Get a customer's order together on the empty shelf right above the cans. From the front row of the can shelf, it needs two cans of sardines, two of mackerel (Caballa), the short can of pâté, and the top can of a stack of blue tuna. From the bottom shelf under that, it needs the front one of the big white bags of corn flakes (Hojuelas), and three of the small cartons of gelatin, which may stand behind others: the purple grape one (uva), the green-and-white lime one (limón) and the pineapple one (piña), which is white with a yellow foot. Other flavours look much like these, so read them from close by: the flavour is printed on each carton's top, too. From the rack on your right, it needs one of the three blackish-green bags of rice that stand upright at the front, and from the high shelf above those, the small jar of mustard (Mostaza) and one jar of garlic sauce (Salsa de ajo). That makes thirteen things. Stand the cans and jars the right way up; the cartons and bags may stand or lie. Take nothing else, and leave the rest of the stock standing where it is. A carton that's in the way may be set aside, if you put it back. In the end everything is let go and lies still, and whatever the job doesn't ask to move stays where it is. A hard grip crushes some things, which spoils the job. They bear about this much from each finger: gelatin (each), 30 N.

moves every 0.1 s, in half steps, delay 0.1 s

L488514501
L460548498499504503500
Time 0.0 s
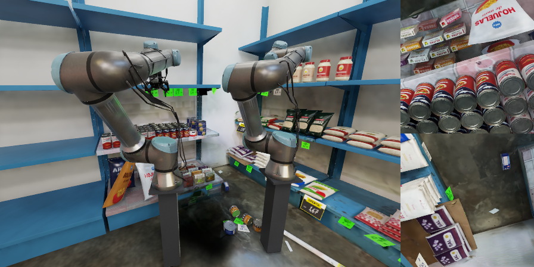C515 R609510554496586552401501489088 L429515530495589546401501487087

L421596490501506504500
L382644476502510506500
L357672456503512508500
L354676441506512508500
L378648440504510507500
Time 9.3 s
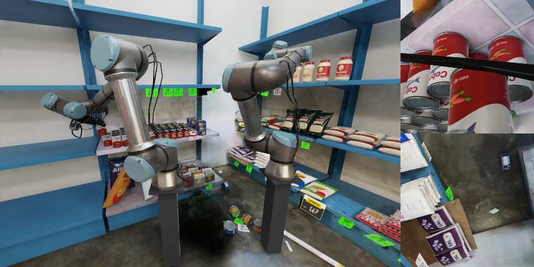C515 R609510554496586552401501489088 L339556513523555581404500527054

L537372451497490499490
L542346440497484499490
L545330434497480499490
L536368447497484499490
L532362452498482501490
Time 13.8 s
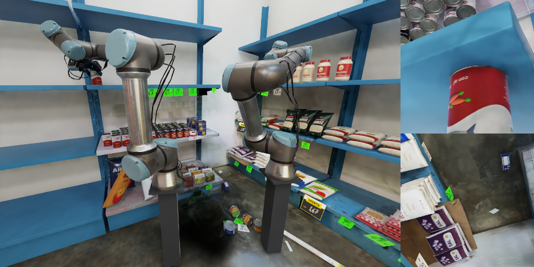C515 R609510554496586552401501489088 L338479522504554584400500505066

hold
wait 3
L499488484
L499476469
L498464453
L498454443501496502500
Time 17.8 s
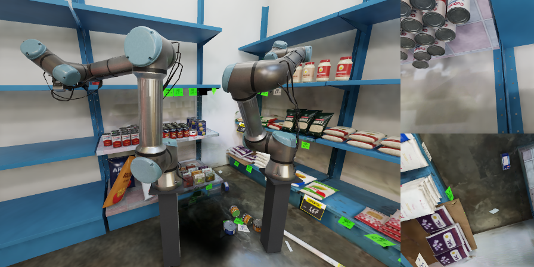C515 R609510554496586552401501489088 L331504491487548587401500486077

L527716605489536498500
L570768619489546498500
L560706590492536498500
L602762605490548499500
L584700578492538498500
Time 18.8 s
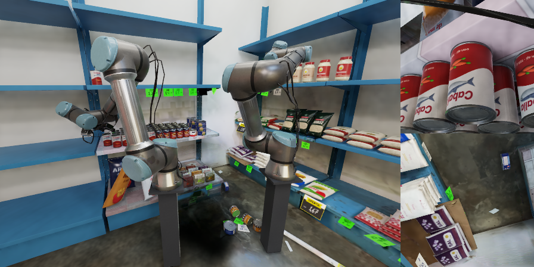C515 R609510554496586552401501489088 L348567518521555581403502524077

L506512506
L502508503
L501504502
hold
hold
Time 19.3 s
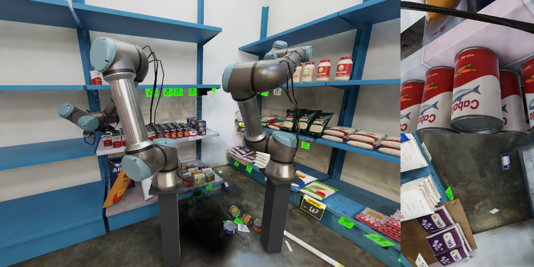C515 R609510554496586552401501489088 L350570519522556580403502525077

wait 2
L498508501
L499516503501502502500
L502524506
L503530508
L505534511503502501500
L506534516
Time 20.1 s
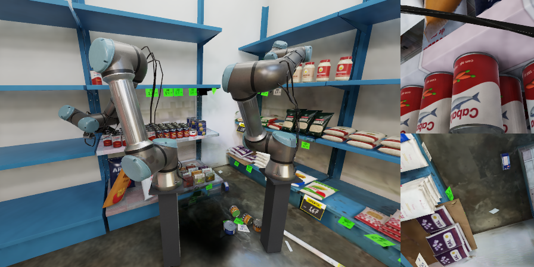C515 R609510554496586552401501489088 L350572520522556580403501526077

L507534517503502501500
L506532520
L508530523
L510528525
L509528528503502501500
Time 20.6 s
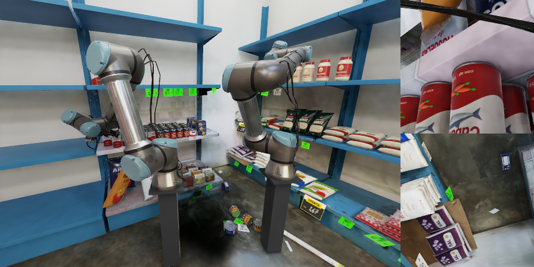C515 R609510554496586552401501489088 L351578523523555580404501527077

L509526528
L509524528
L508520526
L508516523
L506514520
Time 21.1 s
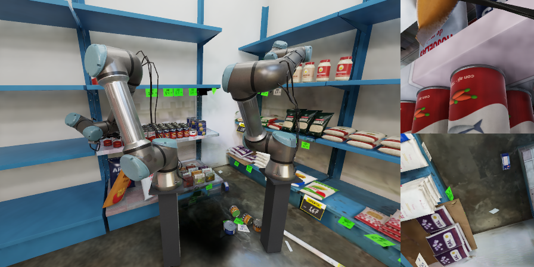C515 R609510554496586552401501489088 L352581526523554581404500527077

L505510514500500500460
L503506508500500500460
L502504503500500500460
hold
L501500502500500500463
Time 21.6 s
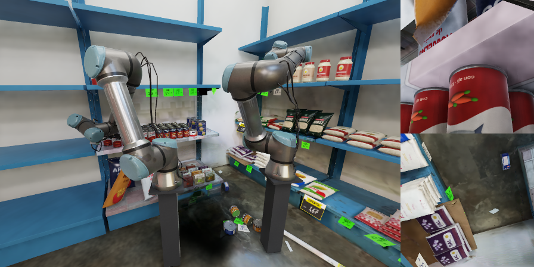C515 R609510554496586552401501489088 L352582528523554581404500528057

L501500502500500500470
L500500500500500500470
L500500500500500500470
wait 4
L499488496
L498476494500498500490
L498454489
L494434484501496502490
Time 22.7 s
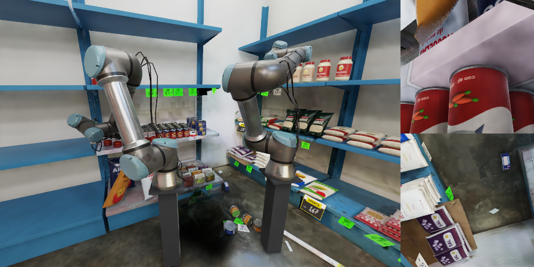C515 R609510554496586552401501489088 L353581528523555581404501527054

L495410479501494502490
L495390475499492503490
L501370466498490501490
L505356458498488501490
L510362454498488501490
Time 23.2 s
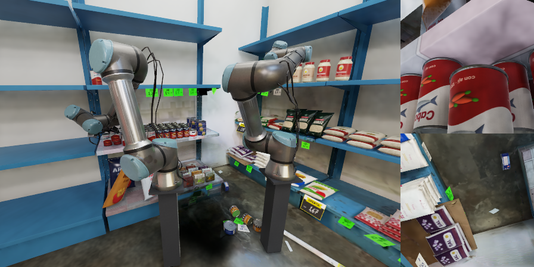C515 R609510554496586552401501489088 L352569525521555581403500524054

L515370454498488501490
L513406465498490501490
L510436476498494501490
L505462487
L503478493
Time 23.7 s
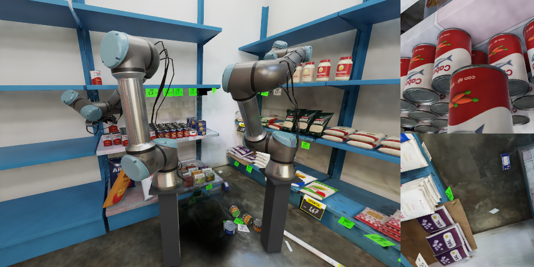C515 R609510554496586552401501489088 L354553519516556581402501519054

L501486497
L499490498
L497494499
L497496499
hold
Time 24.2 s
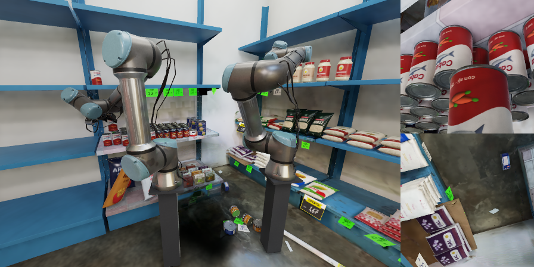C515 R609510554496586552401501489088 L354551518516556581402500519054

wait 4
L510478493500496500490
L517454486500490500490
L531410474500482500490
L541378465500476500490
L550350459500472500490
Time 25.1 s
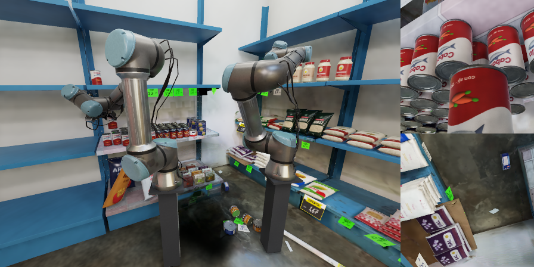C515 R609510554496586552401501489088 L356545517512556582401500515054

L555332456500470500490
L544368465499476498490
L544360465499476498490
L546354464497476499490
L547340466497474499490
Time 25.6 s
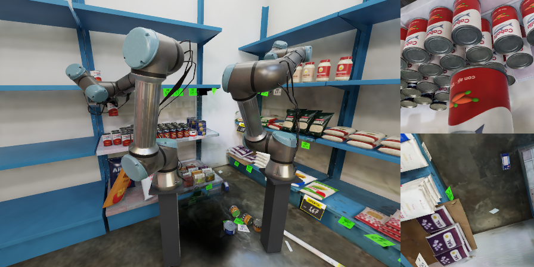C515 R609510554496586552401501489088 L362523511501556583400500502054

L550326466498472501490
L538364474500478500490
L534364482500478500490
L530364487500478500490
L522360500500474500490
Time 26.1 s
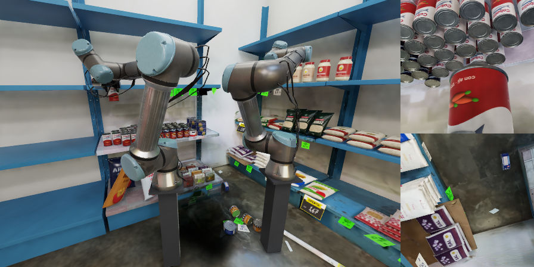C515 R609510554496586552401501489088 L368501507491557582401500489054

L516354509500472500490
L504362524500470500490
L496370537503468501490
L489394544503470501490
L485414549503472501490
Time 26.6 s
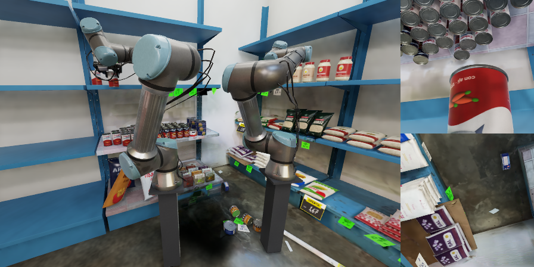C515 R609510554496586552401501489088 L370480509479557580403500475054

L482438546503476501490
L483454543503480501490
L482470541503482501490
L484480540503484501490
L482488541500484500490
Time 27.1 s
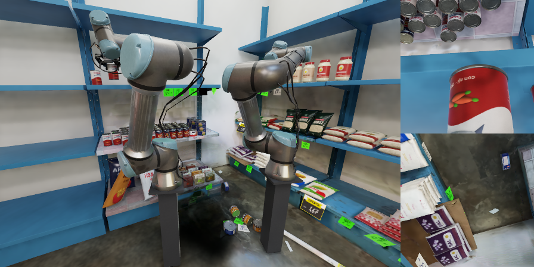C515 R609510554496586552401501489088 L367471516469556577407500463054

L482494541500486500490
L482500541500486500490
L482504541501488502490
L482508538503488501490
L482512538503488501490
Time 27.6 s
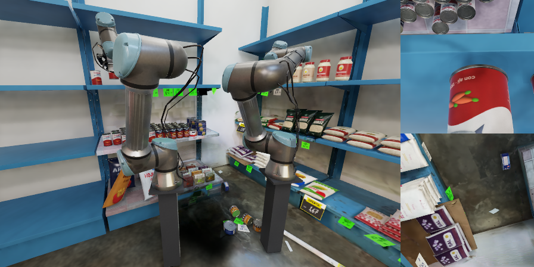C515 R609510554496586552401501489088 L365470522464555575410500456054

L482516538502488499490
L482520538500488500490
L483522536500490500490
L483524536500490500490
L484526533500490500490
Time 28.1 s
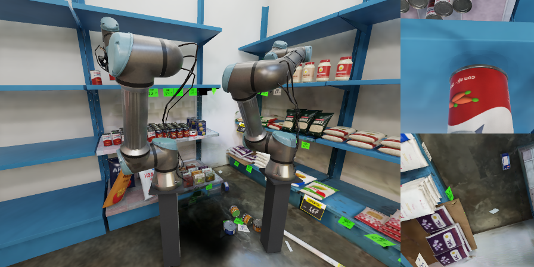C515 R609510554496586552401501489088 L362472527459555573413500451054

L485528532500492500490
L487530528500492500490
L488532525500494500490
L491530518
L493528514
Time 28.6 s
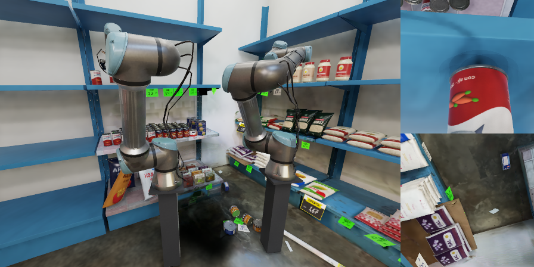C515 R609510554496586552401501489088 L360476532456555571415500448054

L497522509500498500514
L499516506500498500512
L499510503500500500512
L499506503500500500512
L500504500500500500507
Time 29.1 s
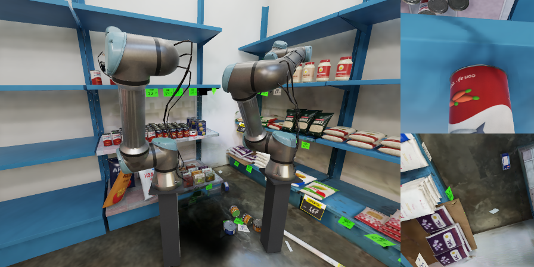C515 R609510554496586552401501489088 L359478533455554571415500447063

L500504500
L500504500
hold
hold
hold
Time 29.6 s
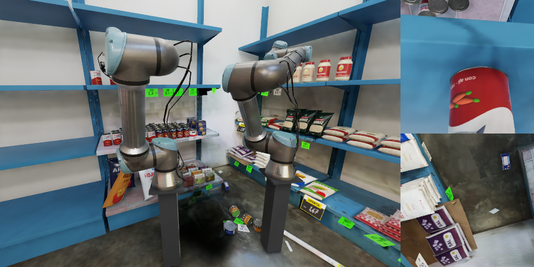C515 R609510554496586552401501489088 L359479533455554571415500447066

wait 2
L505482479
L514466459500502500500
L517438426500506500500
L520414397500510500500
L517400375501514502500
L513390361501518502500
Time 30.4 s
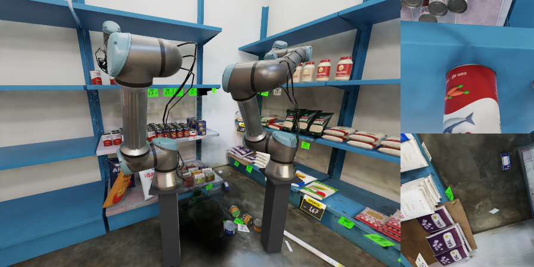C515 R609510554496586552401501489088 L361473526457555572414500449066

L510412390503514501500
L507410385503516501500
L504406381503518501500
L502398371503520501500
L500392360501520502500
